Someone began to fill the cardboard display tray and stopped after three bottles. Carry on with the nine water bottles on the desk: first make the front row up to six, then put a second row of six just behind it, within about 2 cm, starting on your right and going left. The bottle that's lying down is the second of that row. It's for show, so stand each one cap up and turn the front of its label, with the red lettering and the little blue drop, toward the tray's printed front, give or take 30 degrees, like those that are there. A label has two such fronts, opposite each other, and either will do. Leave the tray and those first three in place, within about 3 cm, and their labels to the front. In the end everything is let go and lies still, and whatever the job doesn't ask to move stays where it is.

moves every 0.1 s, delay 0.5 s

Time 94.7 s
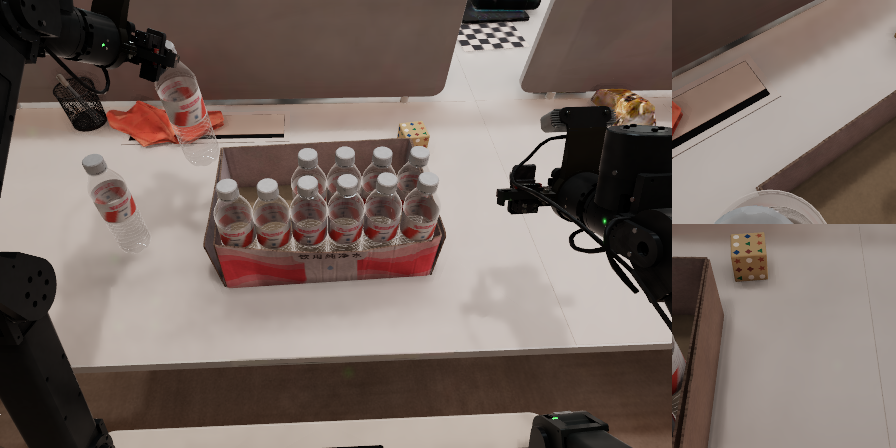C551 R568610358492550586600500509055 L442589394540558571586502450033

L537535489501529498490
L529534489500521499490
L522529489500513499490
L518517490501508496490
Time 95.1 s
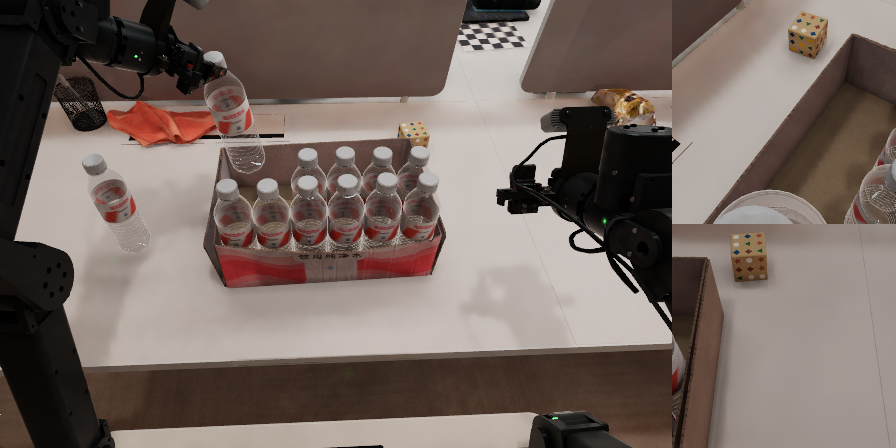C551 R568610358492550586600500509055 L461595393566555551560503420033

L517505490503505494490
L517495489504504492490
L517493489503504491490
L517493489502504492490
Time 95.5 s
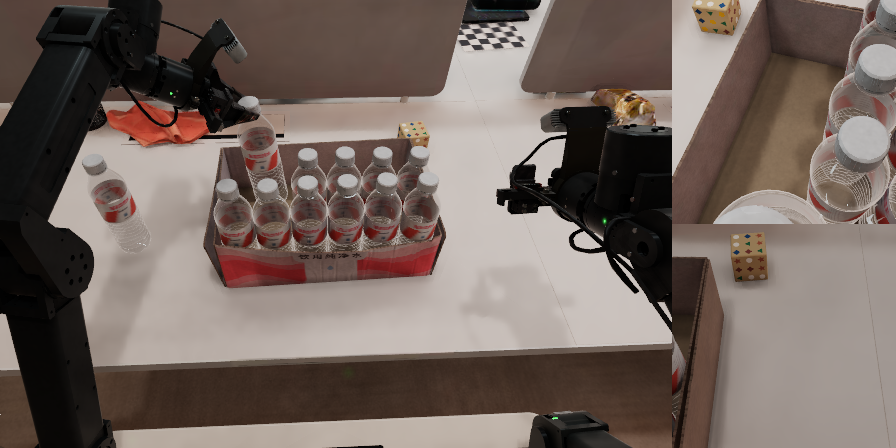C551 R568610358492550586600500509055 L469612391572561534542500409033

L518493488502505492490
L517495489502505492490
L515496491501505491490
L513498493501505492490
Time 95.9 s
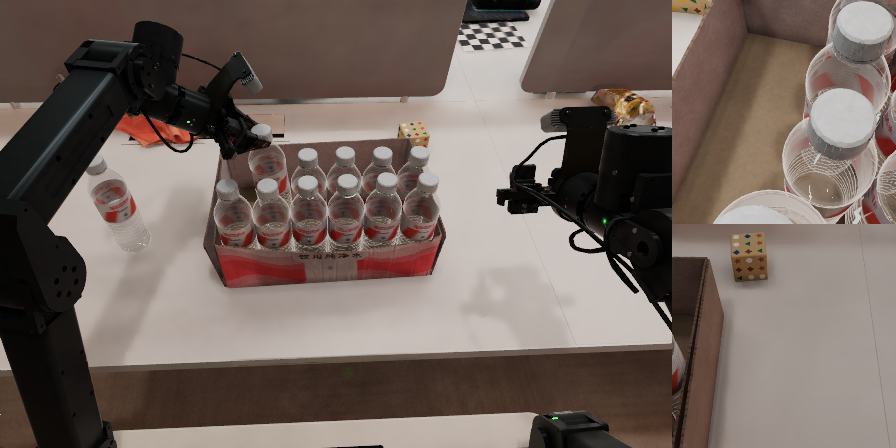C551 R568610358492550586600500509055 L472620388572562531540500408033

L512499493501505492490
L508501493500504496490
L505503493498502499490
L503505494498501501490
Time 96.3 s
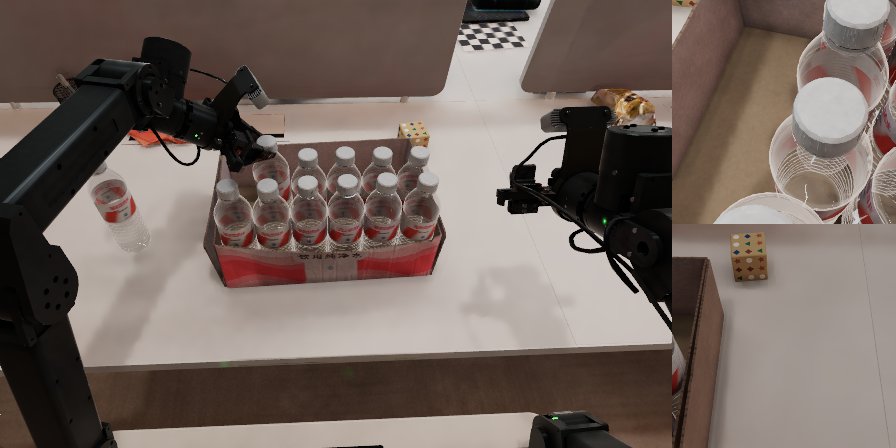C551 R568610358492550586600500509055 L474625386571562532541501409032

L500511494496500503490
L500507494497501501490
L501503495497501499490
L501503495497501499490
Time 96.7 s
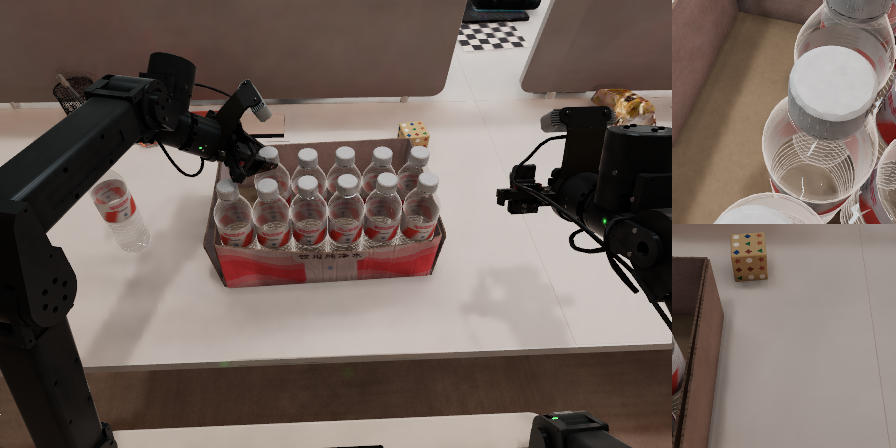C551 R568610358492550586600500509055 L474630386571563532541500409033

L501503494497501499490
L501503494497501499490
L501504495497501499490
L501503495497501499490
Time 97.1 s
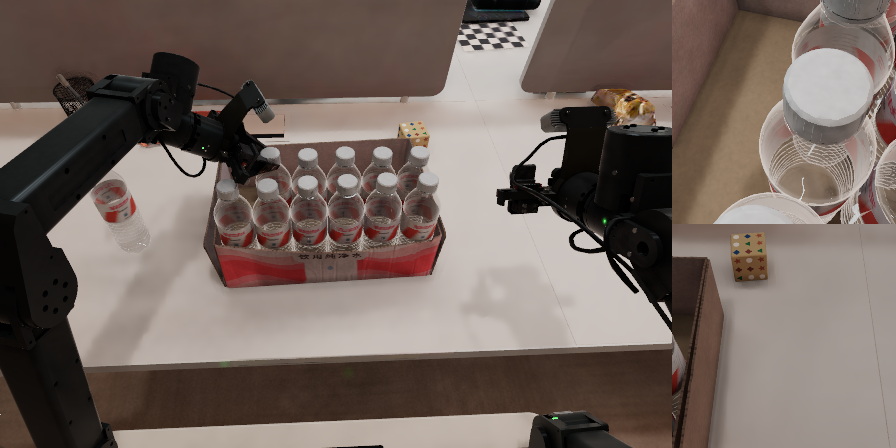C551 R568610358492550586600500509055 L474630386570564532541501409033

L501503494497501499490
L501504494497501499490
L501504495497501499490
L501503495497501499490
L501503495497501499490
L501504494497501499490
L501503494497501499490
L501503495497501499490
L501504495497501499490
L501503495497501499490
L501503495497501499490
L501504495497501500490
L501503495497501499490
L501503495497501499490
L501503495497501499490
L501504494497501499490
L501503494497501499490
L501503495497501499490
L501503495497501499490
L501503494497501499490
L501504494497501499518
L501504495497501499518
L501504495497501499515
L501504494497501499500
L501504494497501499500
L501504494496501499500
L500505494496501499500
L496493492496501500500
L492482490497502500500
